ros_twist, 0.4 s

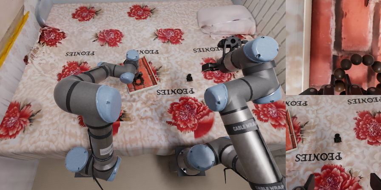R 375 -373 417, 46 -3 -89, -2 -100 2, 88. L 564 43 51, 9 3 -100, 37 -93 0, 18. Camera -85 -23 999, 49 0 -87, -1 -100 -1

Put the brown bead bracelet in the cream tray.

right_twist: {linear: {x: 0.000, y: 0.000, z: 0.000}, angular: {x: 0.00, y: 0.00, z: 0.00}}
right_gripper: {position: 0.088}
left_twist: {linear: {x: -0.002, y: 0.000, z: -0.015}, angular: {x: 0.00, y: 0.00, z: 0.00}}
left_gripper: {position: 0.000}
